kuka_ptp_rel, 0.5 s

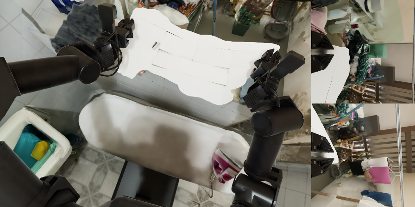R joints -55 -24 15 -91 -54 51 -45, 750 -299 468, 94 -23 -26, -25 -97 -6, 10. L joints 34 147 17 -101 144 -19 24, 714 299 462, 93 6 -37, 7 -100 1, 9. Camera 233 13 1012, 29 10 -95, 33 -94 0

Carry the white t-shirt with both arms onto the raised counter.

R: PTP_REL {A1 1.19, A2 -0.38, A3 0.30, A4 1.00, A5 0.31, A6 -0.52, A7 0.89}
R: GRIP(0.0)
L: PTP_REL {A1 2.02, A2 -0.21, A3 -0.18, A4 0.71, A5 -0.18, A6 -0.17, A7 -0.82}
L: GRIP(0.0)
